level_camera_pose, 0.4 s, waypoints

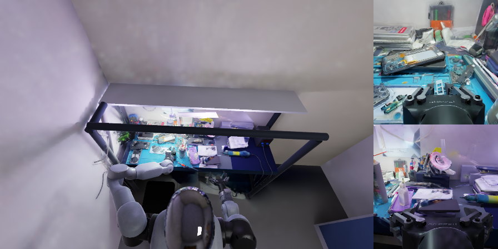R 254 1130 469, -10 29 95, 99 0 10, 102. L -108 1230 734, 6 51 86, 100 0 -8, 24. Camera 1239, 2 77 64, 100 -2 0
R563782367490529595599500510102 L473808434506551586600500492024

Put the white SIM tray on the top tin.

L473807433506551586600500492010
